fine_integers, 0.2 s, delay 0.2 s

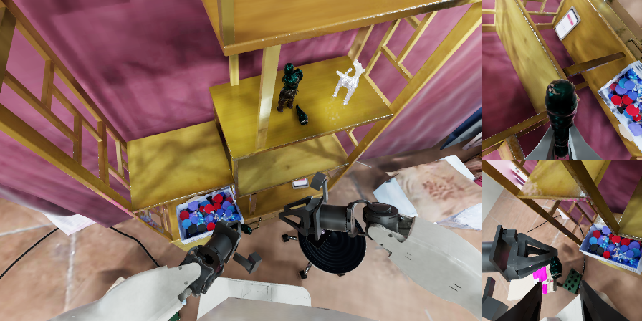R 333 -29 522, 15 88 -46, 68 -42 -59, 33. L 308 95 436, 68 -34 -66, -59 28 -75, 11. Base. Head 6 62. Camera 155 65 1119, 47 5 -88, 10 -99 0
33344,-2943,52196,-19858,-6931,-6193,3312,30762,9483,43597,-13452,21336,-9811,1131,0,0,0,1029,10806

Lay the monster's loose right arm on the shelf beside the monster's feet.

31774,-1512,49611,-19360,-6623,-4691,3430,31218,8910,45093,-13085,21304,-10028,696,-6,-2,0,1029,10823
